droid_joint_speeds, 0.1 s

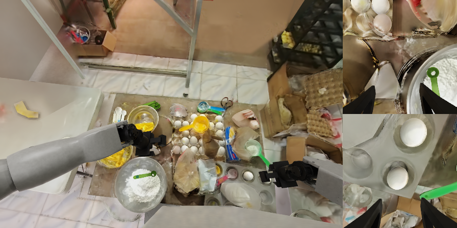R joints 10 -74 46 108 17 -24 41, 241 -402 125, -1 2 -100, 99 11 0, 47. L joints 34 57 -80 -105 11 31 39, 358 153 166, -6 -38 -92, -100 1 6, 54. Torso joints -186. Base. Head 0 64. Camera 161 62 952, 43 0 -90, 0 -100 0

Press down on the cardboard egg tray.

[0.07, -0.26, -0.08, 0.30, -0.39, -0.07, 0.06, 0.47, 0.24, -0.25, -0.13, 0.41, -0.08, 0.05, 0.37, 0.39, 0.000, 0.000, 0.000, 0.00, 0.00, 0.00]
